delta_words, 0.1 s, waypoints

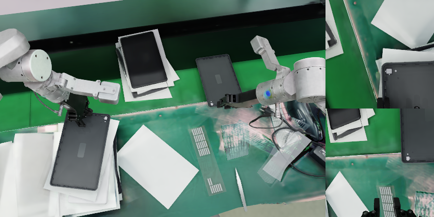R 174 724 312, -51 85 17, 86 50 7, 21. L -203 710 284, 24 97 2, -11 5 -99, 2. Camera 852, 0 92 38, 100 0 0

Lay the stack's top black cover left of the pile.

R tipaway 0 open 1 L left 29 down 1 away 27 ccw 13 close 2
